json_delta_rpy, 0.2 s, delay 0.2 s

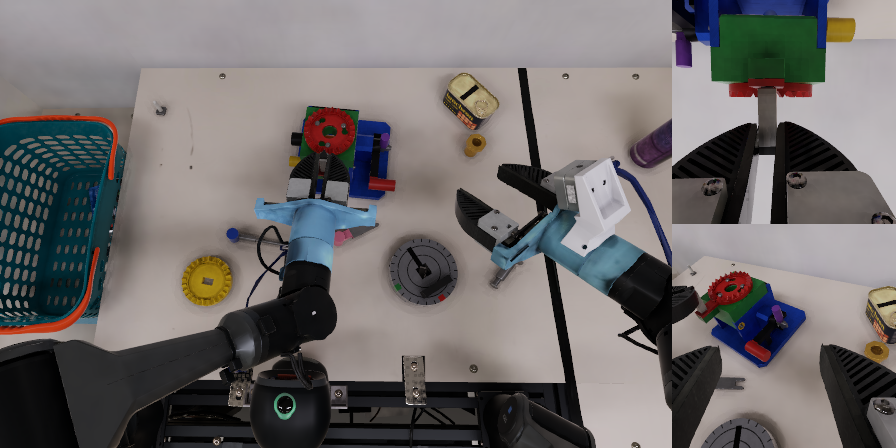R 308 -218 195, 70 56 -44, 53 -82 -19, 68. L 366 0 144, 95 -8 -32, 8 100 -1, 11. Camera 109 -27 685, 29 1 -96, 1 -100 -1

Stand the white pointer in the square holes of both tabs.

{"right": {"grip": 0.74}, "left": {"position": {"x": 0.6, "y": 0.0, "z": -0.5}, "rotation": {"roll": 0.0, "pitch": 0.4, "yaw": 0.1}, "grip": 0.28}}
